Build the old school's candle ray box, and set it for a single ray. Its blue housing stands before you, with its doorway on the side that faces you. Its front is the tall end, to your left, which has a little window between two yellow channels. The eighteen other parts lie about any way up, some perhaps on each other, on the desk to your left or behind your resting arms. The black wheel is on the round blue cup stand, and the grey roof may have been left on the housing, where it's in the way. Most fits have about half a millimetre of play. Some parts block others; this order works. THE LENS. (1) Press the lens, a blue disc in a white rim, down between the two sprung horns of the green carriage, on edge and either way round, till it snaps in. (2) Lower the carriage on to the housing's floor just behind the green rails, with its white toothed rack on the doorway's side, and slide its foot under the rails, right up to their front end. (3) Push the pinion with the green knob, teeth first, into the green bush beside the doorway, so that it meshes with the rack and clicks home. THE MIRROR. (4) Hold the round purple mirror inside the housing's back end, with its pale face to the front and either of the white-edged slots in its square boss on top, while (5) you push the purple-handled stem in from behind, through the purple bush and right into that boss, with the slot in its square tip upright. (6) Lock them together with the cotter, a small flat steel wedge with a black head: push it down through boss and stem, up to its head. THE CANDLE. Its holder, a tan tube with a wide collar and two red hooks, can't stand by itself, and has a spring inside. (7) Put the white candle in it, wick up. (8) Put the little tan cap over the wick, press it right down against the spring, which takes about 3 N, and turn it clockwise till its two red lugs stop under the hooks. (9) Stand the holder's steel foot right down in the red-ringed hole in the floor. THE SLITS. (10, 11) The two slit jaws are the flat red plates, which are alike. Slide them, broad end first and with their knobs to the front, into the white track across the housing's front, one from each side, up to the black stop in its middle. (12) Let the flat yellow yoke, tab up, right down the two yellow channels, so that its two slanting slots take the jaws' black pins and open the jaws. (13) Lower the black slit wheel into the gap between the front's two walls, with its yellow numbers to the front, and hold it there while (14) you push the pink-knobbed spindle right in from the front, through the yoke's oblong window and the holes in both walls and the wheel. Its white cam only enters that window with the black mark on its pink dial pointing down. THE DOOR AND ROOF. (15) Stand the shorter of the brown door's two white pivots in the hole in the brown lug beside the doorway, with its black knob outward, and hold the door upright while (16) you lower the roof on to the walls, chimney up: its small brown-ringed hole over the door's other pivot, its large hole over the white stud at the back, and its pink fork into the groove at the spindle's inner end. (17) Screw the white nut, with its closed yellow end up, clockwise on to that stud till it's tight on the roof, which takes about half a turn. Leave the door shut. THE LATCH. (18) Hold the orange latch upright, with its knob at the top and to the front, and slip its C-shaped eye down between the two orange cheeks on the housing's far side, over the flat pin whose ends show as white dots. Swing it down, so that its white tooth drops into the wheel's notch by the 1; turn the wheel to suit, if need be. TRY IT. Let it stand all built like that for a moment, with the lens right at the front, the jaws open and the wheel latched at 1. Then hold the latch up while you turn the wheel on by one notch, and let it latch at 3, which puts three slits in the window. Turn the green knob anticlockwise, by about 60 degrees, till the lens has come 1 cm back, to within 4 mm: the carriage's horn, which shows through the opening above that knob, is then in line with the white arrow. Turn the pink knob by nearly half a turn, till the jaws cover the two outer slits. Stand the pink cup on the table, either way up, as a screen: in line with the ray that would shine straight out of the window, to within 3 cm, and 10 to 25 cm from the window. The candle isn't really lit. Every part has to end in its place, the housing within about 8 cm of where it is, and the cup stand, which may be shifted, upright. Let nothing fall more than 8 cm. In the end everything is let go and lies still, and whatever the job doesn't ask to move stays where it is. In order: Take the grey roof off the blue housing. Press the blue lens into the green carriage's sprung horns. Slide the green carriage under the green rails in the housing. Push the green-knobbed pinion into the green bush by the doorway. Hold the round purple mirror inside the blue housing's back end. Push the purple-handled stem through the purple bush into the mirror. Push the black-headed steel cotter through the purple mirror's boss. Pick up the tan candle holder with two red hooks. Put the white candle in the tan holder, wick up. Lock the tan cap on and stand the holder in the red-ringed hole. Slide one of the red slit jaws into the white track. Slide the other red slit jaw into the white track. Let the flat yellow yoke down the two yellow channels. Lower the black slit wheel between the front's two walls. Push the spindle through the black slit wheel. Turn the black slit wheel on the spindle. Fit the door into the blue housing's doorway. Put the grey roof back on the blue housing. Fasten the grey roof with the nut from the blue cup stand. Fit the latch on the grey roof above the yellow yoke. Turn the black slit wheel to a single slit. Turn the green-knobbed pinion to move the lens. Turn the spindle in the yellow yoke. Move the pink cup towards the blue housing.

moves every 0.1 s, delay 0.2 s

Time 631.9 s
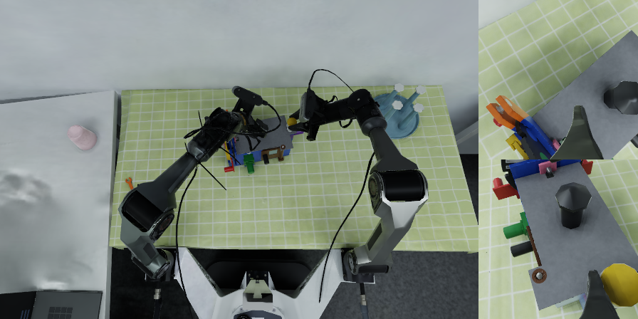C571 R528713353429569512516500599029 L498704350527586543587497450047

R501503499500499499490
R500505499
R500507500
R500509500
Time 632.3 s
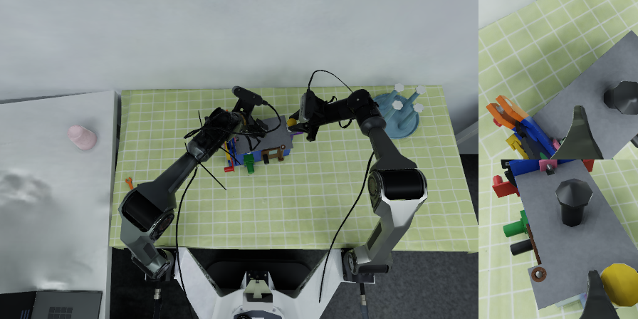C571 R528714353429569511516500599029 L498704350527586543587497450047

R500510500
R500507500
R500508499
R500508500
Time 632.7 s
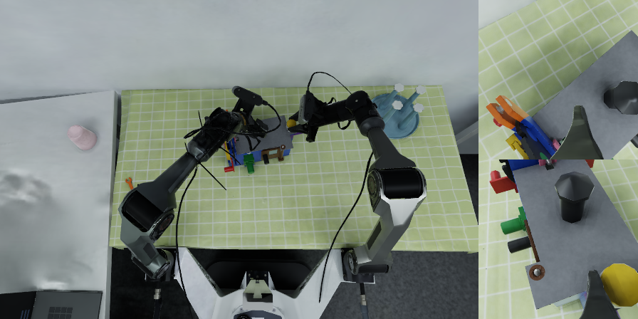C571 R527717353429569511515500599030 L498704350527586543587497450047

R501507500
R501504500
R501503500
R501503500
